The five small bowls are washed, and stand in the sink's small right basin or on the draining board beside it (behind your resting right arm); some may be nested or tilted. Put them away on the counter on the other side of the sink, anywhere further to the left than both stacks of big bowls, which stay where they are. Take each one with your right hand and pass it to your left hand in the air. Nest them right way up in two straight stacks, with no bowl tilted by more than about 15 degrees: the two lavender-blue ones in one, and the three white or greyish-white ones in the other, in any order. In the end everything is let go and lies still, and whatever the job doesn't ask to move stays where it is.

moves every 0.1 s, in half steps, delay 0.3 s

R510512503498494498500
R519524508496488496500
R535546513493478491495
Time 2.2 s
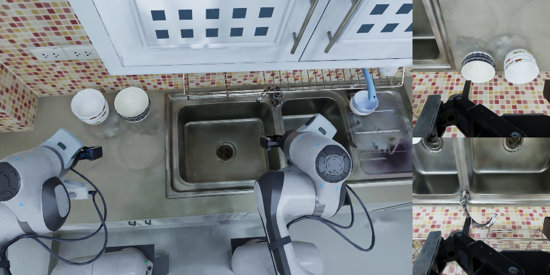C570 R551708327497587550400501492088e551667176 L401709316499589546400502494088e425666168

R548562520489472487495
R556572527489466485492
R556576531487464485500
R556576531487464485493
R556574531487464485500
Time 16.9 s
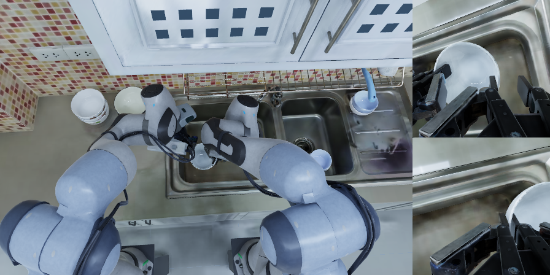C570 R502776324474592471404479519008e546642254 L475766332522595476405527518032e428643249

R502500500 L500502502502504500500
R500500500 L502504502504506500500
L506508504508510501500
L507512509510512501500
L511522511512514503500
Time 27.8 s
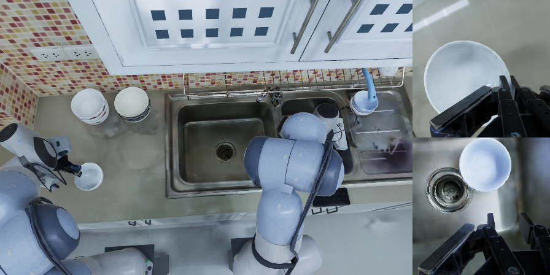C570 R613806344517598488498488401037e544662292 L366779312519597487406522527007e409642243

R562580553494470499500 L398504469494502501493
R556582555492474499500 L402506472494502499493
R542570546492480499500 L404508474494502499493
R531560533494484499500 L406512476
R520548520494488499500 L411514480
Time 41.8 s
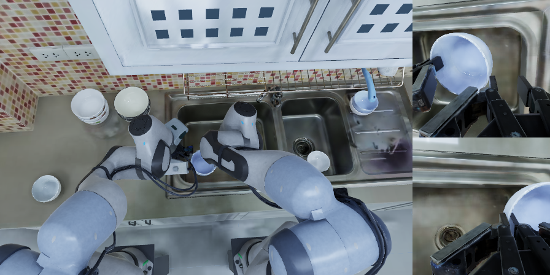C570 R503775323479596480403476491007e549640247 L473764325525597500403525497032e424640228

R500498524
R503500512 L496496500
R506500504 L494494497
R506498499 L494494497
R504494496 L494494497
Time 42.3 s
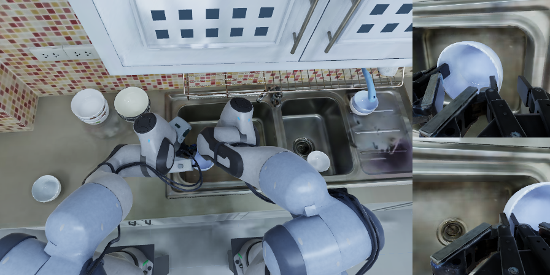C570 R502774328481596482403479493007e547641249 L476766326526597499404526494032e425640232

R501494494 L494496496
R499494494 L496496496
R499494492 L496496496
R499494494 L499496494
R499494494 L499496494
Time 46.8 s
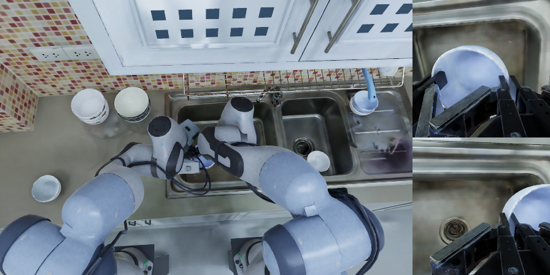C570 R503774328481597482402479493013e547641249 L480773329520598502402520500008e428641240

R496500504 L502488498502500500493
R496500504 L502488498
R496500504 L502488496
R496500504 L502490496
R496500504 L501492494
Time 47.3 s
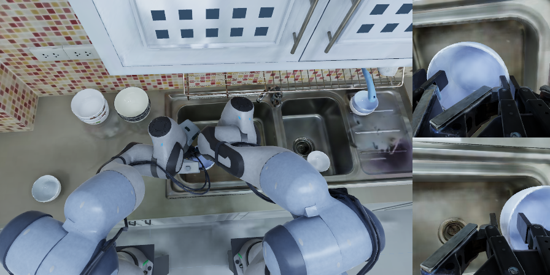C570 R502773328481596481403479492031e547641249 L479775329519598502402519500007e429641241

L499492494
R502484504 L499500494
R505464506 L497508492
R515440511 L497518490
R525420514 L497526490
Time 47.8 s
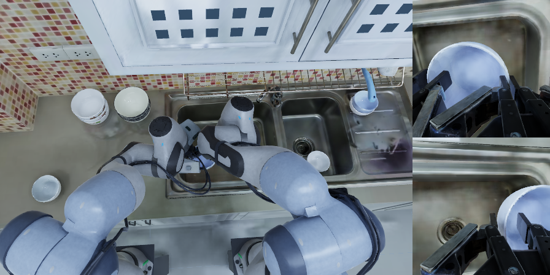C570 R502773328480596482403478493031e547641248 L479774330520598503402520500007e429641241

R555422517506500497500 L483524492
R579432519510500497500 L468522495
R599456517516500495500 L444518499
R607476513518498498500 L424514501502500498493
R610492509518494498500 L411510502
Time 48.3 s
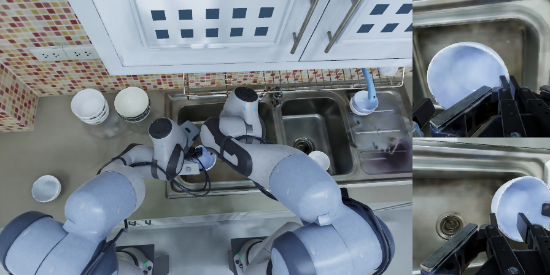C570 R503762331478596482403476491031e552640245 L479776329519598503402519500007e428641241

R608502505520492498500 L404504500504500496493
R608508509522492498500 L404500496504500496493
R604508509522492498500 L406498494506500497493
R602508509522492496500 L408498492506502497493
R601508511522490496500 L408498492504502496493
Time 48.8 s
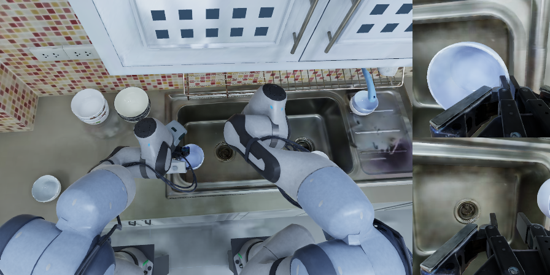C570 R522757336477597491404476488031e559641237 L465778330518598503402518498007e426641241

R599508511524490496500 L410498492
R601508511524490496500 L410498494504500496493
R601508511524492496500 L410498492
R600506509522492498500 L410498490
R597506510522492498505 L410498490
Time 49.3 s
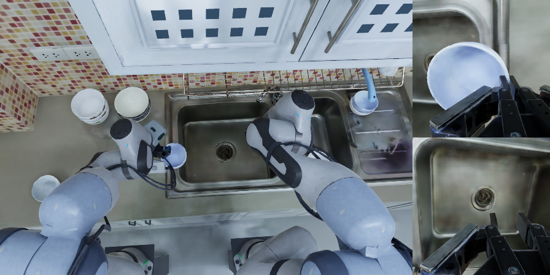C570 R540758340477597502404478481031e564642232 L448778331518598505402518497007e423640238

R597506510522490496505 L411498488502502496493
R597506512522490496505 L412498490
R595504512522490496500e530512478 L413498489502502496493
R597504514522490496500e532512481 L413498489
R595500516522490496500 L412498490502504496493
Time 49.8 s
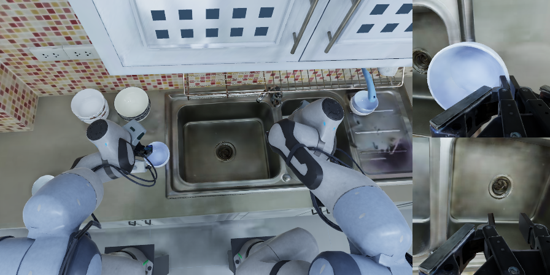C570 R559759343476596513405479475036e567643229 L430778332518598507402519496007e420640237

R593498520522490496500 L412498492
R590496524522490496500 L412496494504504496493
R588494528522490496500 L412496498
R588494530522492498500 L412498500
R588494532522492500500 L409500502502502498493
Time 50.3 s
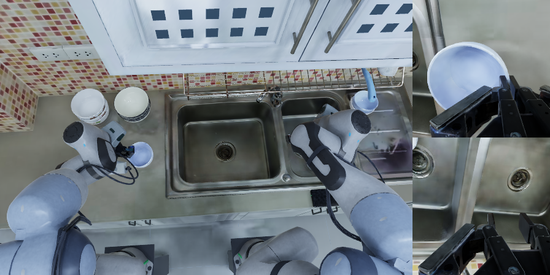C570 R578760345475594524407483468037e572645228 L414778331519598509402519495007e417640237

R585492533524492500500 L409502504
R587492536524492502500 L407506504
R585492537524492502500 L405512504
R585492537524492502500 L403516506498504498493
R585492541524490502500 L401520508
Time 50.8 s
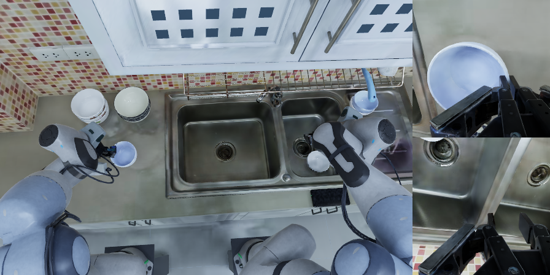C570 R596761349475591533408489462037e578647229 L398776331519597512402520494007e415640236

R585492543526490502500 L401522510498504500493
R584492545526490502500 L403522510
R586494548526490504500 L403522512500504498493
R588496552524490502500 L403522512
R588498552524490502500 L405522512
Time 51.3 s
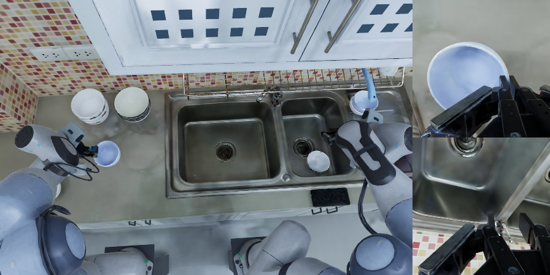C570 R613763353473587542410493457037e588652231 L381776331519597513402520494007e412641239

R588500554522488502500 L405522512500502496493
R588502556520488502500 L405522512
R589504558520488502500 L405524512
R589508564520488500500 L405524512502502496493
R589510566520488500500 L402526514
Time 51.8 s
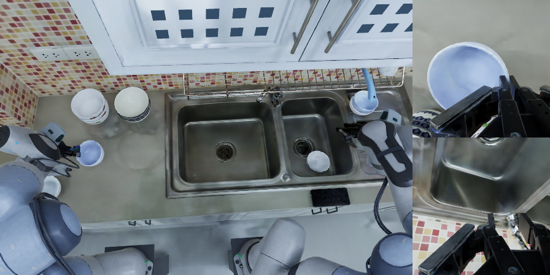C570 R629764359470581550412497453037e601662232 L364776331518597514402519494007e409643246

R589510568520488500500 L404528514
R590510570520488500500 L404530514
R592512570518488498500 L402532514502502496493
R592512572518490498500 L404534514
R590514574518490498500 L405538512
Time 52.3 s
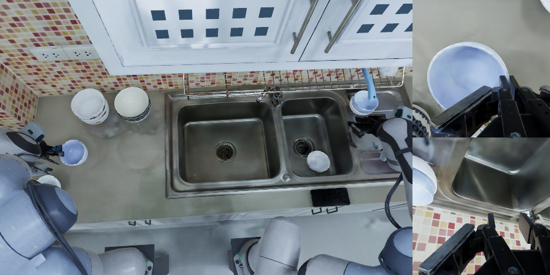C570 R644768368466575556415500447037e612675236 L347776332518597515402519493007e404645253

R586514576516490497500 L409540512502504496493
R569508560514492495500 L431538512502504496493
R559508555512494495500 L441540513503504494494
R552506551510496495500 L449542512503504494493
R548502546508496495500 L453540512503504494494
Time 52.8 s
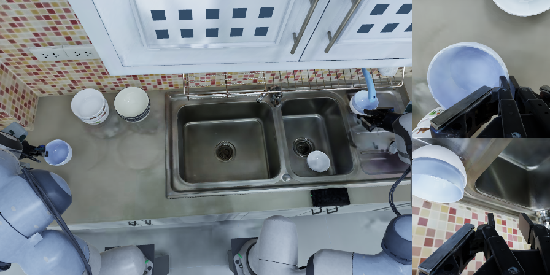C570 R657772379461570560419504442037e620690244 L331778332517597516402519492007e399650260

R545500542508498495500 L457540510504504496493
R539496533506498495500 L469536509504504496494
R532496529505498492500 L477536510504504494493
R528494524505498492500 L481534508503504494494
R526494524505500492500 L483534509503504494493
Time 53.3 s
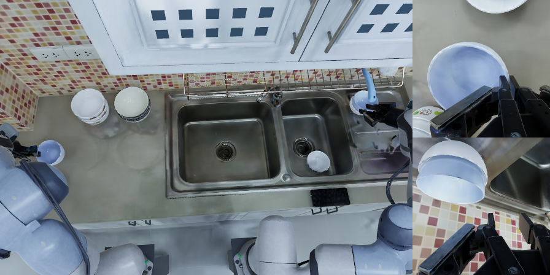C570 R662776386459567562420506440037e622700252 L322780332517597516402519491007e395653265

R524494524504500494500 L481534508504504494493
R524494524504500494500 L481534508504506494493
R524494524505498492500 L481536508504506494493
R522492520505498492500 L485534509504504494494
R523490514503500492500 L491532511504504494494
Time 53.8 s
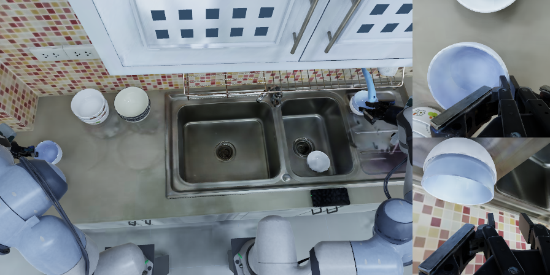C570 R663778390458566563420507440037e622704256 L319781332517597516402519491007e393655267

R523488510503500492500 L495530512504504494494
R524486506503500492500 L497528510504504494494
R522484504503500494500 L499528510504504494494
R522484504503500494500 L499528510504504494493
R516484505 L497526508502504496494
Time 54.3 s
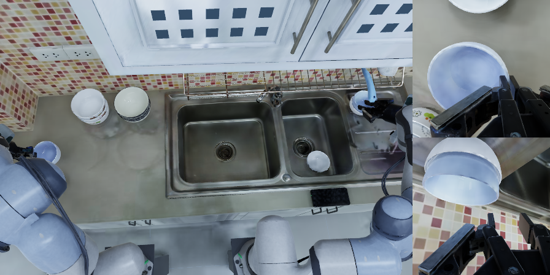C570 R663779392458565563421507439037e622706258 L317782332517597515402519491007e392656268

R509488507 L496520506
R501492506 L496510504
R500498504
L502494500
L502492498
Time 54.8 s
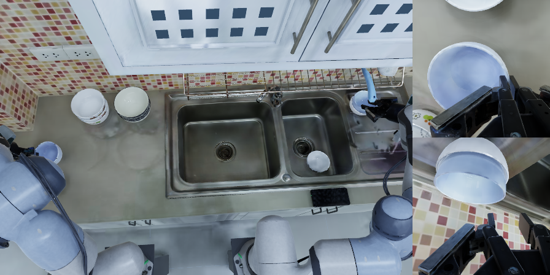C570 R666777392460566563421510439037e622706258 L317786333520597516402521493007e390658270

L504494498
L504494496
L504494496
L504494496
L504494496
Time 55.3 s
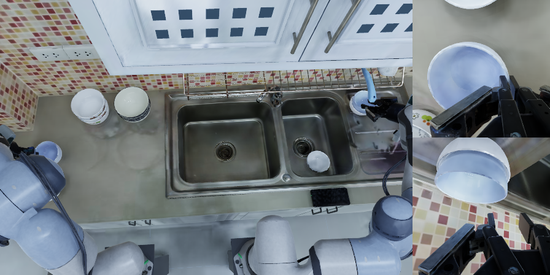C570 R666777393459566564421510439037e622707258 L316786334520597517402521493007e389659270

L504494496
L504494496
L504494496
L504496496
L504498494
L504500494
L502502496
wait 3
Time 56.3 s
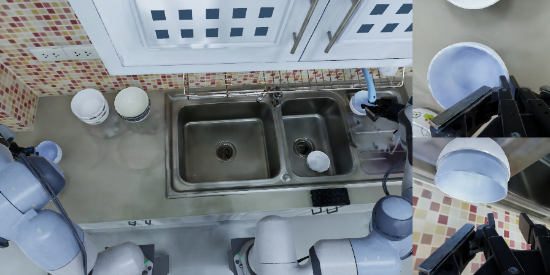C570 R666777393459566564421510439037e622707258 L317786333520596517403521493007e390658270

hold
R498508502 L496504502496502502493
R497516508498500498500 L496506504492502503493
R495530514 L494510503486504505493
R492544519496502498500 L492514503479504506493
R492542519 L490514505481502506493
R496544522 L487524507483500507493
R502540522 L486536505484500505493
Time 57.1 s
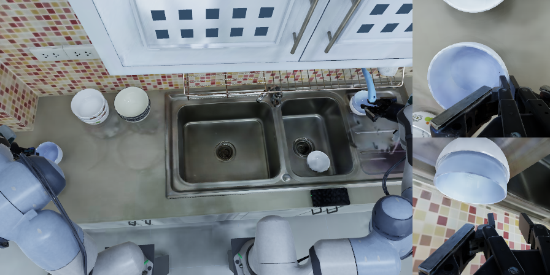C570 R665778393459566563421510439037e622708259 L318786333520597515402521495007e390658270

R506538521 L482542502484500505493
R508534519 L478544502486498505493
R509530517 L478542504488498505493
R509528517 L477540506490498505493
R509526517 L477536506492498505493
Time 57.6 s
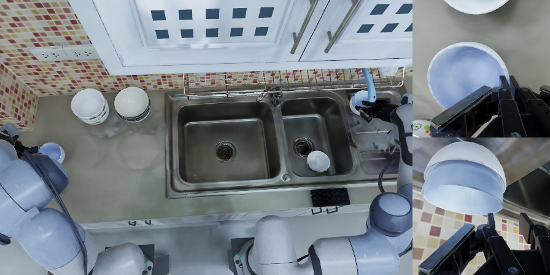C570 R663784394459568561422508438037e622709261 L319788333519598509402519495007e391659271

R507524515 L479534506492498505493
R507522513 L481532506494498505493
R507520513 L483526507494498505493
R507516513 L483524509494498505493
R507514513 L483522509494498505493
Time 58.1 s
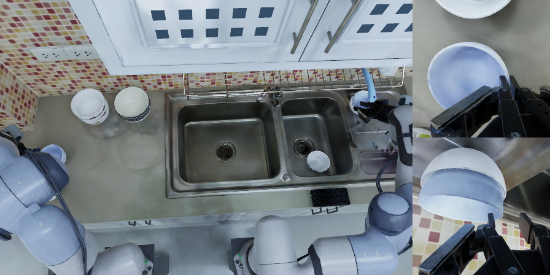C570 R663787395459568561421508439037e622711261 L319791332519598507402519495007e390661273

R507514513 L483520509494498505493
R507514513 L483520509494498505493
R505512510 L483520509494498505493
R503508508 L483520509494498505493
R504504504 L486514505496500504493
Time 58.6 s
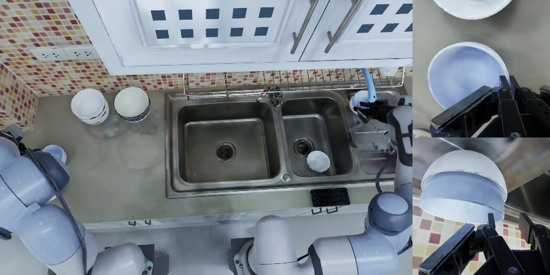C570 R663788395460567562421508439037e622712261 L319792332519598506402519495007e390661274

R504500502 L488508503
L492500499
L498500496
L503500494
L504500494
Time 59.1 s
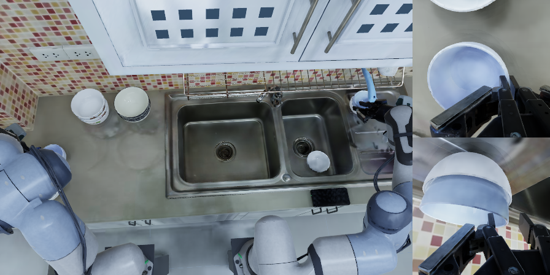C570 R663789396461567563421510440037e622713262 L317795334516599504402516494007e389664276

L504500496
L504500496
L504500496
L504500496
L504500496
L504500496
L504500496
L504500496
L504500496
R498500498500500500464 L504500496500500500525
R498500498500500500464 L504500496500500500525
R498500498500500500465 L504500496500500500525
R498498498500500500481 L502496500500500500513
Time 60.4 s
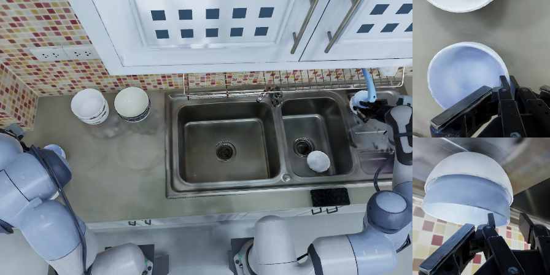C570 R664789396461567563421510440036e622713262 L316795333516599504402516494007e389664277

R498500498500500500493 L500492504
R498498498500500500493 L497492506
R498498498500500500493 L497492506
L497492506
L497492506
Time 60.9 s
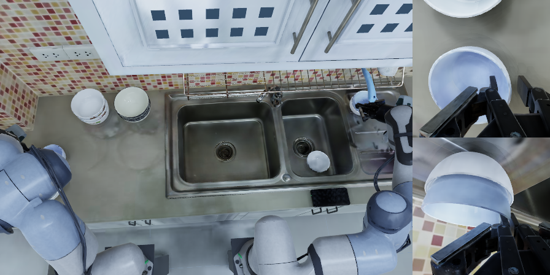C570 R664789396461567563421510440007e622713262 L317796332517599503402517493032e389664277

L499492506
L500494504
R498486496502498502493 L500484502
R499474492 L500472500
R501450486506496504493 L504448498
R502426478509496507493 L508428497
R486422457509492507493 L533424495
